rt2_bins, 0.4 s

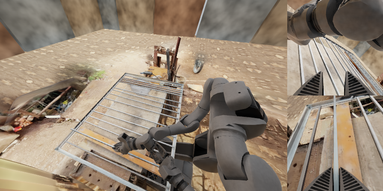R 534 238 74, 73 19 -66, 7 -98 -20, 11. L 263 140 169, 82 -54 -16, -34 -70 63, 43. Camera 213 403 901, 30 -66 -69, -91 -41 0

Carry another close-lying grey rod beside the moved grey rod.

0 128 129 128 128 128 128 255 127 129 127 128 127 127 162
